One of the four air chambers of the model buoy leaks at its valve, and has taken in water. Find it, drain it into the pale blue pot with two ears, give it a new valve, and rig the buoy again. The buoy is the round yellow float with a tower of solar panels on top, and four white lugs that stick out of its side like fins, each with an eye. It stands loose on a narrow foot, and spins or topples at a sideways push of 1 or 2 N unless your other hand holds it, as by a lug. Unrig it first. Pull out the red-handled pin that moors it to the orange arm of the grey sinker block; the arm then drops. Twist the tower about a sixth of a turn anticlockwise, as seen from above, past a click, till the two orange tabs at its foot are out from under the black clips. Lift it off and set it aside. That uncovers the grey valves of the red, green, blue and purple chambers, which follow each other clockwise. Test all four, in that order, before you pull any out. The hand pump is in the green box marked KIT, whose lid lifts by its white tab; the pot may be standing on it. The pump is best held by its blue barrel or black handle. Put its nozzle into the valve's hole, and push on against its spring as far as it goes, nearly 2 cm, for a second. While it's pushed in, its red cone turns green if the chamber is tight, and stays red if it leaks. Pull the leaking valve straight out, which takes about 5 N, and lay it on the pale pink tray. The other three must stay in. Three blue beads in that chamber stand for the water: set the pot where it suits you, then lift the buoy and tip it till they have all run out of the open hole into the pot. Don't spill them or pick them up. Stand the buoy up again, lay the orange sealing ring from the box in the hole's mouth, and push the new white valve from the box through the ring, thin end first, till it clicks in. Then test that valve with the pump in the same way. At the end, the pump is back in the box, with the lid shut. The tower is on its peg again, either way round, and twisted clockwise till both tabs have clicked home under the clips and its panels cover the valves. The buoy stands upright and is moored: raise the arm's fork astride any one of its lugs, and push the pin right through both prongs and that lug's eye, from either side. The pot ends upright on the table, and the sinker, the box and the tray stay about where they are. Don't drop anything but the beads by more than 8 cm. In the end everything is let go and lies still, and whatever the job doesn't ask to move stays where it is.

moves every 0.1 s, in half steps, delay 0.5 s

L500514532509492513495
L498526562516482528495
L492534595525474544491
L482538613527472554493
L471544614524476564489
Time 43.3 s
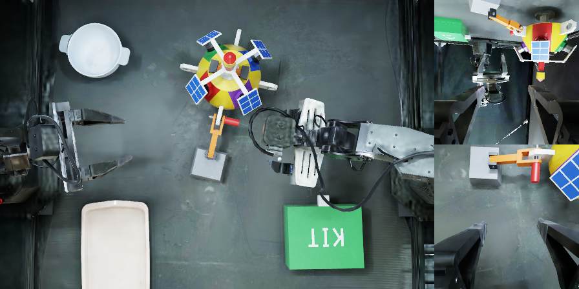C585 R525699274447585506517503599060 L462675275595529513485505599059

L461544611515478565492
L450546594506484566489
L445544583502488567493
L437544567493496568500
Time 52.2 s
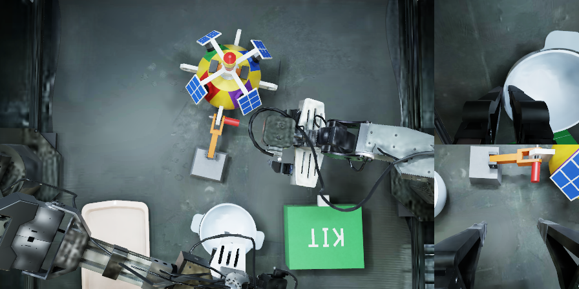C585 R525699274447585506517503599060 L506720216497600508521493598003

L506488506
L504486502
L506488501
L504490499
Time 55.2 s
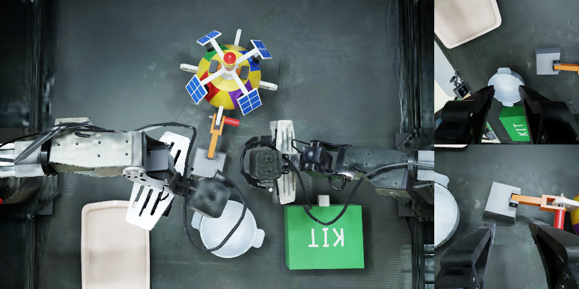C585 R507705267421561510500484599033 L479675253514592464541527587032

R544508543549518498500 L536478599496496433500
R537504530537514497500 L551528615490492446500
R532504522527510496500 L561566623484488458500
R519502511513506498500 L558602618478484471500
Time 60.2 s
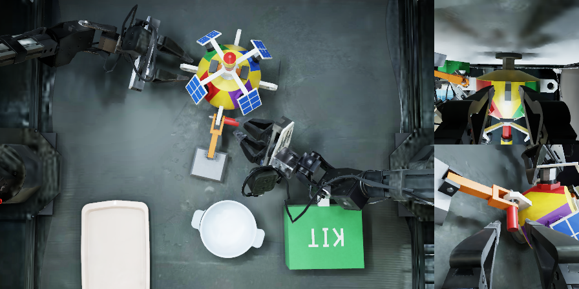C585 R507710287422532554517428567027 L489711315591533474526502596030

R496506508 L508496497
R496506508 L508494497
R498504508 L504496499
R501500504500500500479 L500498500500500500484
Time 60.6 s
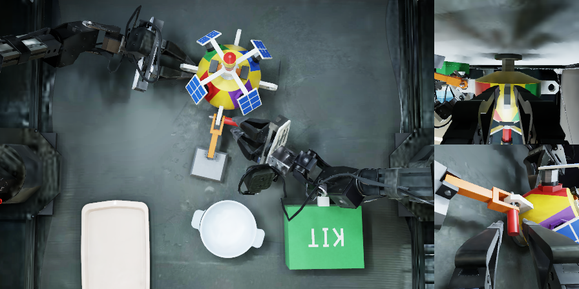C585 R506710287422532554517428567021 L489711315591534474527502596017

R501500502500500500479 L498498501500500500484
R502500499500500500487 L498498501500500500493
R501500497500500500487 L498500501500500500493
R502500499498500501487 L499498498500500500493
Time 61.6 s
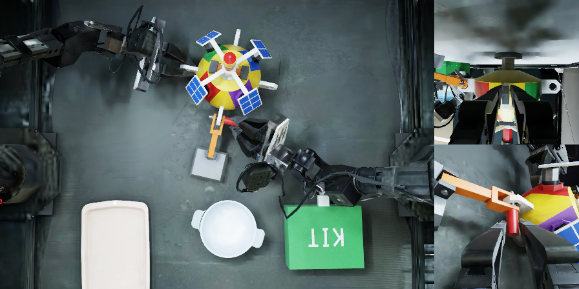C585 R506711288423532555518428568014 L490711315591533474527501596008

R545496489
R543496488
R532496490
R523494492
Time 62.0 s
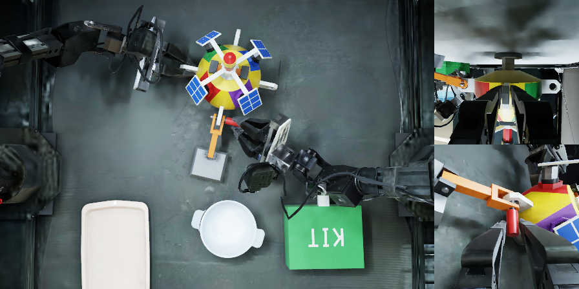C585 R507711288422532555518428567014 L490711315591533474527501596008

R513494491
R507494493
R504494495
R504496495
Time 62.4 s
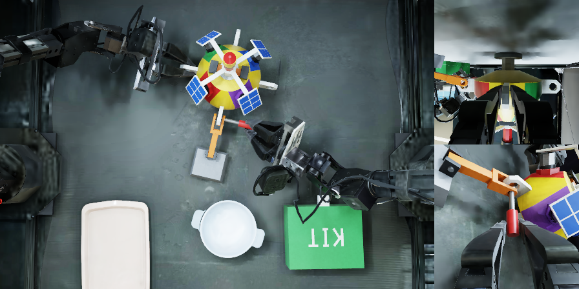C585 R514712287423532555518428567014 L490711315591533474527501596008

R506496494
R505496497
R502496496
R501498497
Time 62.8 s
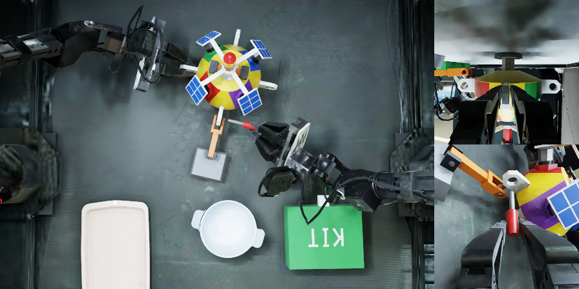C585 R516712286423532555518428567014 L490711315591533474527501596008

hold
hold
hold
hold
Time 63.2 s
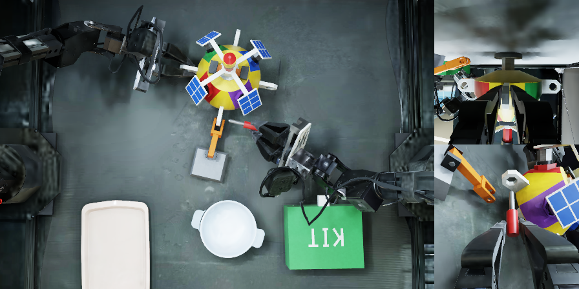C585 R516711286423532555518429568014 L490711315590533474528501596008

hold
R509494492
R519492485
R535484474
R546480464
R539450469495492513490
R526426478487484528490
R518398490479476543490
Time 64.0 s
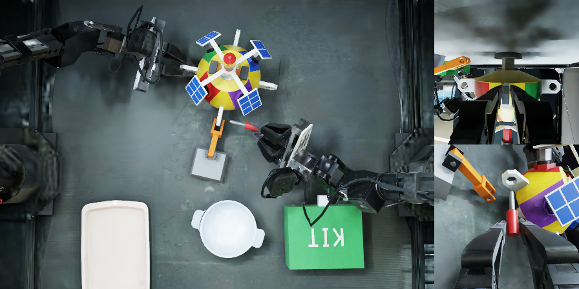C585 R518710285422532554519429568014 L490711315590533474528501596008

R515386497476470550490
R524394510478470546490
R530406516484472540490
R537436530489478527490
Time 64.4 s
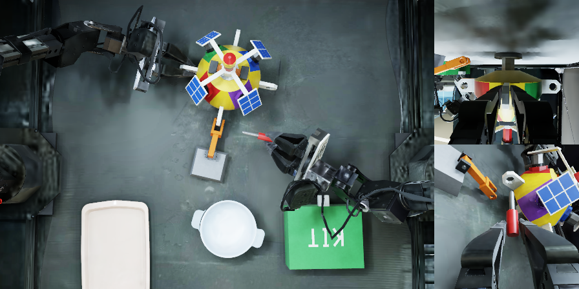C585 R524704279419529551520432571014 L490711315590533474528501596008

R542458541490482517490
R540510548485488496490
R535554551481490479490
R532604544470490462490
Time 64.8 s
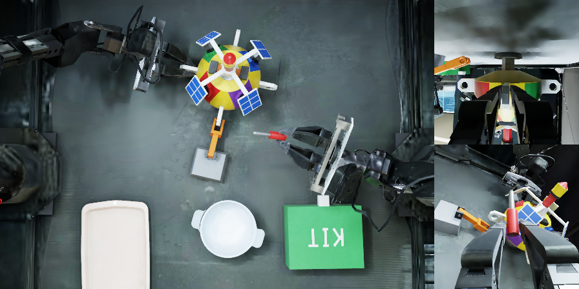C585 R527684278406509533525452584014 L490711315590533474528501596008

R532636541460490452490
R538650532454492449490
R542646527451494453490
R536628517462498465490
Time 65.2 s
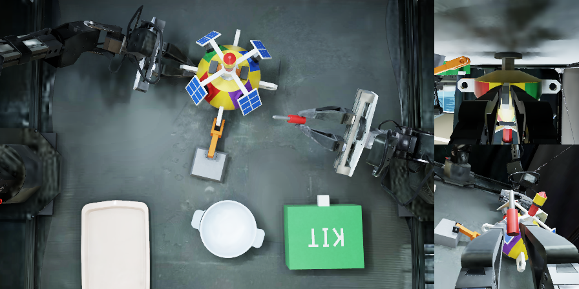C585 R534678285403502523520464591014 L490711315590533474528501596008

R528612513472498476490
R514582507485500488490
R507562510494500494490
R502540511
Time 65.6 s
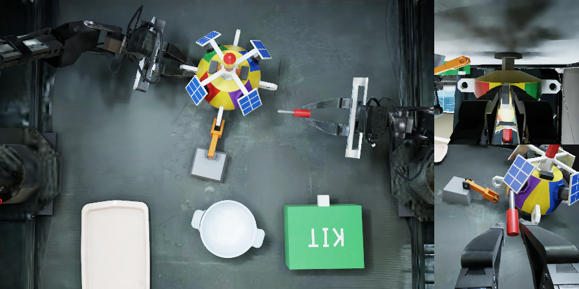C585 R541701290406532513508485599014 L490711315590533474528501596008

R501528512
R502524513
R502524511
R502524513
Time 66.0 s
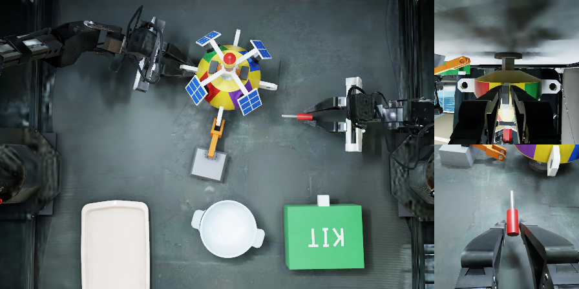C585 R545719291411546505505499600014 L490711315590533474528501596008

R501522512
R502518511
R501514509
R501510509
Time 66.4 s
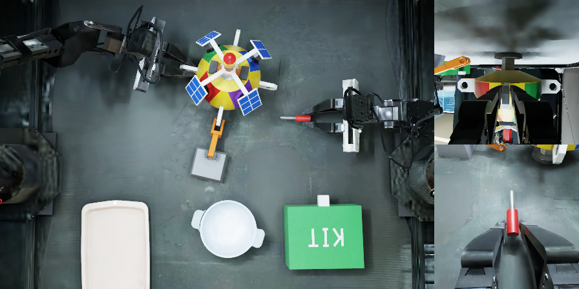C585 R545723290411546504504500600014 L490711315590533474528501596008

R503510508
R503508508502502499519
R502508506502502499519
R501504509502502499515
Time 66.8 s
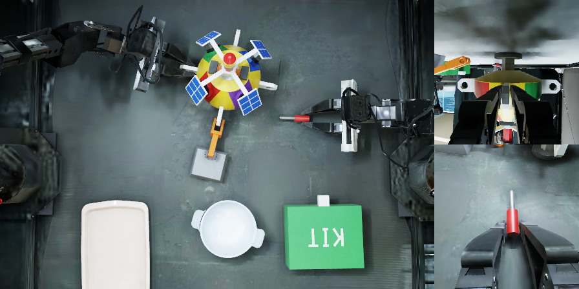C585 R545726291411546504505501600014 L490711315590533474528501596008

R501502504
hold
hold
hold
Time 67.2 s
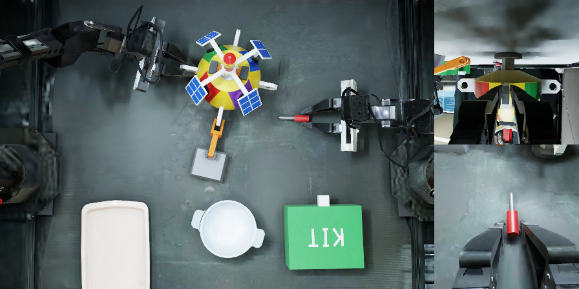C585 R545726291411546505505500600023 L490711315590533474528501596008

hold
hold
hold
hold
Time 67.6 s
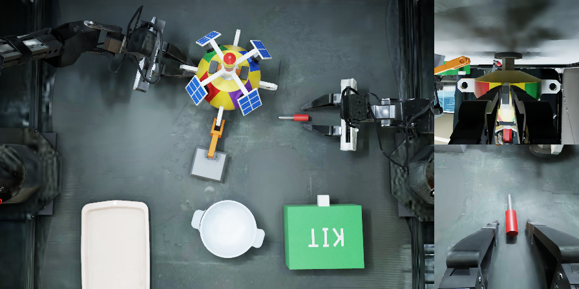C585 R545726292411546505506500600031 L490711315590533474528501596008

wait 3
R509492499
R518482498
R533468499
R545458496
R540454519507504496500
R527454544516506492500
R503446575528512488500
R485434602535518488500
R468414606537520494500
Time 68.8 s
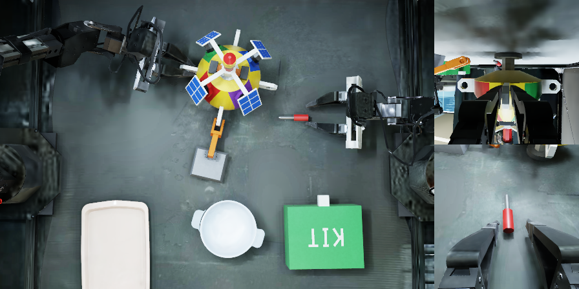C585 R549722293411546505506499600031 L490711315590533474527501596008

R460400602533522499500
R456384592529524504505
R455374584527526508505
R456364571521528513505
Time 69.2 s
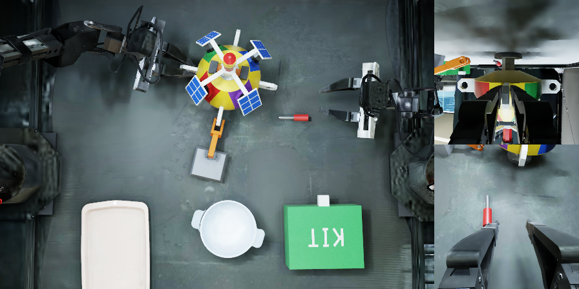C585 R552713305415550519512484598031 L490711315590533474527501596008

R458358562516528516500
R457352551511530519500
R457348544505532521500
R452348530492536524500
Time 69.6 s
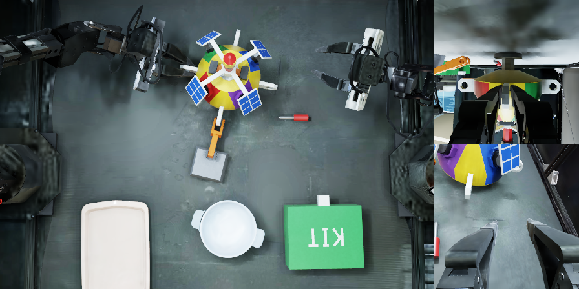C585 R546695322420545539525466591036 L490711315590533474527501596008

R450348522485538527500
R433384502469540521506
R420424489452542515506
R409486462439538503506
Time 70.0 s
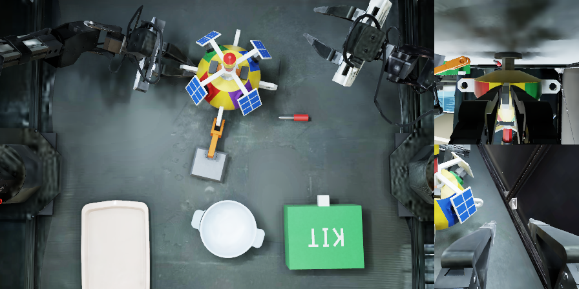C585 R541675331424536554541462583038 L490711315590533474527501596008

R403526442438534494500
R411556422441530484500
R420568410445526477500
R437562410455520477500
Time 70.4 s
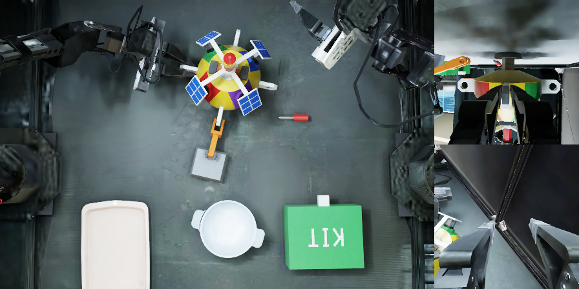C585 R531653334437538568567481572043 L490711315590533474527501596008

R451556417464516479500
R466532439478512486500
R476518454486508490500
R486500476493504497500
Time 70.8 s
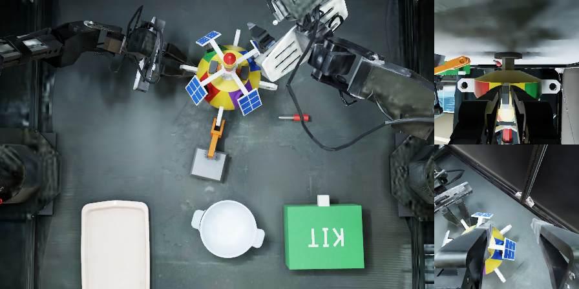C585 R518663324452563561578498562046 L490711315591533474527501596008

R490490490
R494484499
R496482501
R494482499
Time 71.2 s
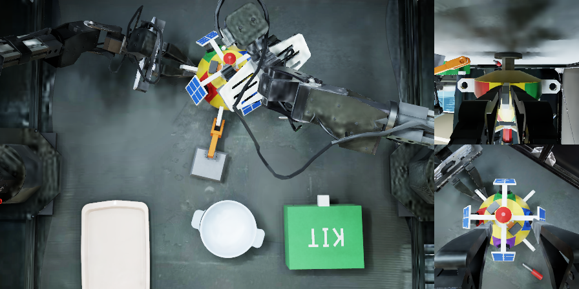C585 R511675309469581549584499555046 L490711315591533474527501596008

R493482500
R496486501
R497490499
R499492498
